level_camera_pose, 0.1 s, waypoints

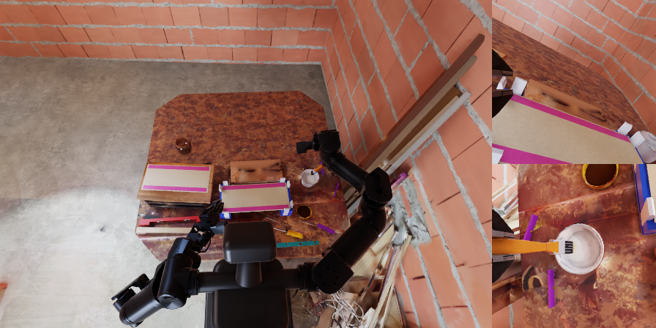R 374 1105 636, 23 97 -4, 5 2 100, 17. L -135 1156 446, 36 32 88, 43 78 -46, 14. Camera 1328, -1 87 50, 100 1 0
R593776409523597496505502600017 L466789362536532588543578454014

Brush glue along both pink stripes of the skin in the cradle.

R592777409523597499504501600000 L466789361536532588543578454015
